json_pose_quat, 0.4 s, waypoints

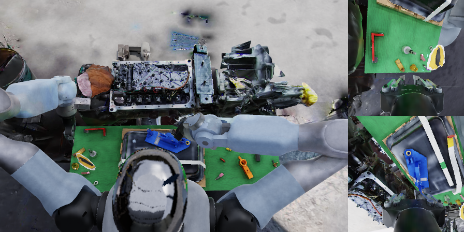R 341 -24 710, 32 39 -86, -86 50 -10, 24. L 284 409 605, -41 11 -90, -90 -22 38, 25. Camera -28 -38 1726, 38 1 -92, 6 -100 1
{"right": {"position": [0.341, -0.024, 0.710], "rotation": [0.247, -0.492, 0.830, 0.087], "gripper": 0.024}, "left": {"position": [0.284, 0.409, 0.605], "rotation": [0.092, 0.755, -0.618, -0.198], "gripper": 0.025}}

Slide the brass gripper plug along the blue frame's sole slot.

{"right": {"position": [0.319, -0.024, 0.684], "rotation": [0.305, -0.542, 0.758, 0.197]}, "left": {"position": [0.259, 0.429, 0.567], "rotation": [0.030, 0.874, -0.477, -0.081], "gripper": 0.024}}
